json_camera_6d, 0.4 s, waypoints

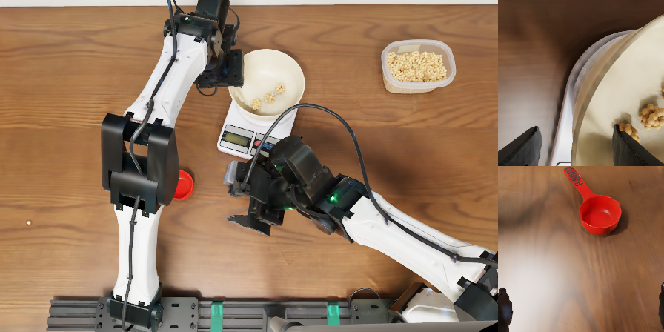R -19 58 792, -73 9 68, 17 -93 31, 89. L -41 -187 912, 26 13 96, 96 0 -26, 45. Camera 905, -1 -32 -95
{"right": {"position": [-0.019, 0.058, 0.792], "rotation": [-0.661, -0.345, -0.666, 0.172, -0.934, 0.313], "gripper": 0.089}, "left": {"position": [-0.041, -0.187, 0.912], "rotation": [0.029, -0.992, 0.125, 0.965, -0.005, -0.262], "gripper": 0.045}}

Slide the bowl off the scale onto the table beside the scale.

{"right": {"position": [-0.016, 0.055, 0.784], "rotation": [-0.649, -0.342, -0.680, 0.167, -0.936, 0.311], "gripper": 0.089}, "left": {"position": [-0.041, -0.187, 0.912], "rotation": [0.029, -0.991, 0.127, 0.965, -0.005, -0.261], "gripper": 0.045}}
